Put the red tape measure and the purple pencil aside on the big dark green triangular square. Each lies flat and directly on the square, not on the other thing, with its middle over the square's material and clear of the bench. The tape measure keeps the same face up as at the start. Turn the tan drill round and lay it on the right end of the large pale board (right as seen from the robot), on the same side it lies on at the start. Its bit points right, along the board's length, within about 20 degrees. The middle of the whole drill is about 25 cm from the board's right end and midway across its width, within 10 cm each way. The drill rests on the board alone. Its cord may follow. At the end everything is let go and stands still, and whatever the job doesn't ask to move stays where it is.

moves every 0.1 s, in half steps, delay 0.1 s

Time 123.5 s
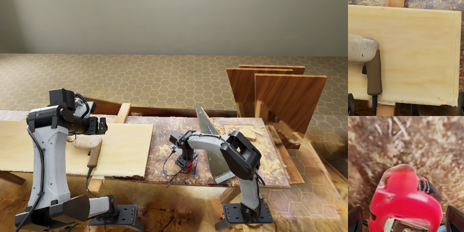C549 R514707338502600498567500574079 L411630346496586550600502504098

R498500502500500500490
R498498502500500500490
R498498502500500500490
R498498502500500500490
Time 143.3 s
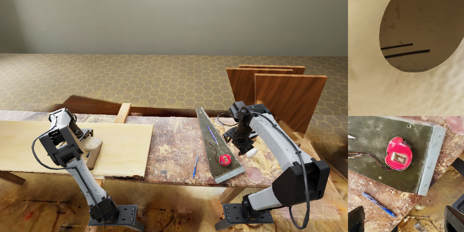C549 R568664339500600500552500415076 L366696363509599491524506597093

L508392535523566519490
L508394533525566520490
L508394527525566520490
L511394523525564520490
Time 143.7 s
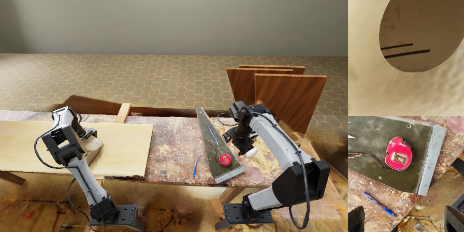C549 R568664339500600500552500415076 L369695364510599490550504587093

L515394519525564520490
L519390515525564520490
L525390516525566518490
L527390518525566518490
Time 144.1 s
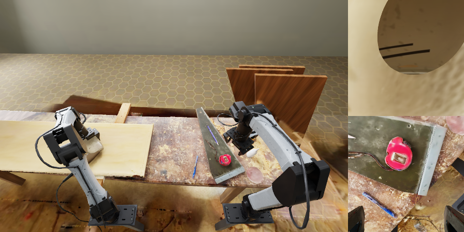C549 R568664339500600500552500415076 L372696364509599489571501570093

L525390518527566516490
L523390517527566516490
L525390518527566516490
L525390520529566516490
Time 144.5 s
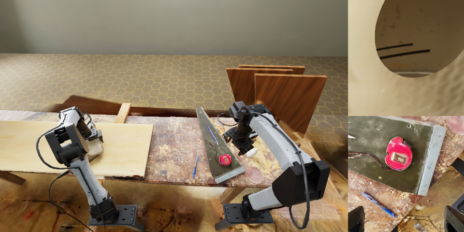C549 R568664339500600500552500415076 L376696363509599488587498550093

L527392522529566516490
L527392522529566514490
L525392522529564514490
L525394522529564514490
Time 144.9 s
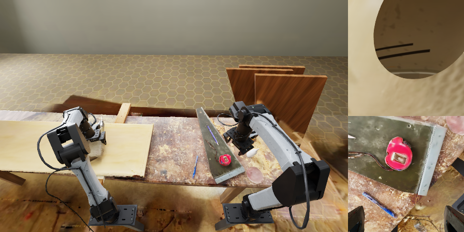C549 R568664339500600500552500415076 L381696362508599487597495523093

L527394522531564512490
L525394522531564512490
L521394525531570512490
L520396531531576512490
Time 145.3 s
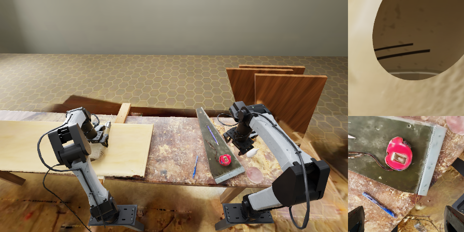C549 R568664339500600500552500415076 L384696360507599485600493498093

L524398534533578510490
L526398534534580506490
L526400534534578506490
L528398538536582506490
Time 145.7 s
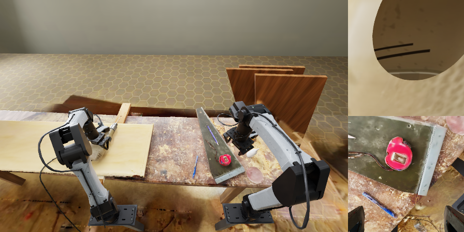C549 R568664339500600500552500415076 L386696359505599484596491473093

L536400540536586502490
L538402540536586500490
L536406540534586500490
L540406542536594498490
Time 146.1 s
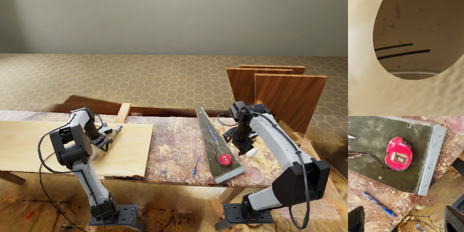C549 R568664339500600500552500415076 L387695358502599483587489451093

L545408547536596496490
L550410541534592494490
L550412541534594494490
L552414541533594492490
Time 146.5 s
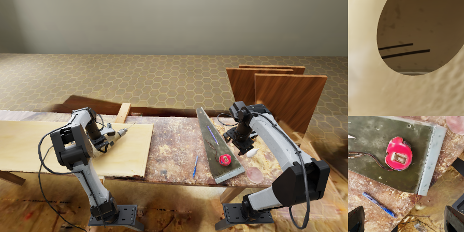C549 R568664339500600500552500415076 L389694359500599484569489428093

L552416537531592492490
L554418539531594490490
L556420537531592490490
L556422533529590490490
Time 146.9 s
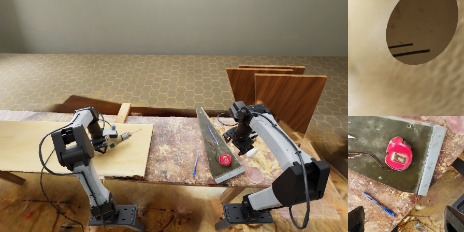C549 R568664339500600500552500415076 L391694360498599486545488411093

L554424531529592490490
L552426529527590488490
L551428525527590488490
L547440515527578490490
